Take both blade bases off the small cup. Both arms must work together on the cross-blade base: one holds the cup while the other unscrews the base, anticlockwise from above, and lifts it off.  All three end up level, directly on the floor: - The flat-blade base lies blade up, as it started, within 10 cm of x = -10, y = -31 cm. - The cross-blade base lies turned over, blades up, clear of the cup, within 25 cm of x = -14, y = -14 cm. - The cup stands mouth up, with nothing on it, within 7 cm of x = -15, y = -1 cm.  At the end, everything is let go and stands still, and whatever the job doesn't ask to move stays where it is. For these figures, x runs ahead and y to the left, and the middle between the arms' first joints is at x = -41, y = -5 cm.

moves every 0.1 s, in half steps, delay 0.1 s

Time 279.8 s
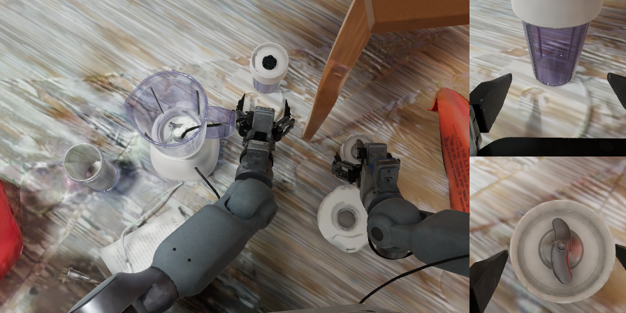C579 R572831318497579561600500505100e629703246 L519820348513549586599500486090e455734229

R492434488 L501504541502498502500
R490446492 L507504526
R483446486 L505504522
R484438478 L498504526
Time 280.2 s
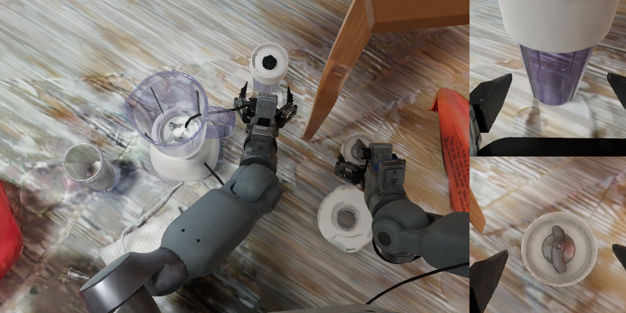C579 R572820315498579561600500504100e634697244 L520821355511549587599500487090e459732236

R480438477e522476476 L500500529e507488534
R477444476e517482477 L502500527500502500500e500486537
R481450475 L503498523502506502500
R484458478 L502498519
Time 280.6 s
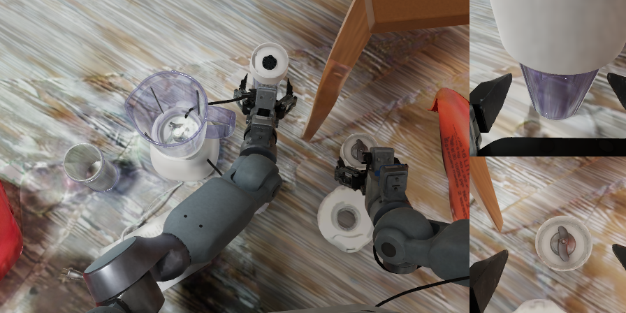C579 R569809310498579562600500505100e638692241 L520821360512549587599500486090e460730242

R487468485 L503500513
R490476488 L503498513502504500500
R492478488 L504498511
R494482490 L500500508
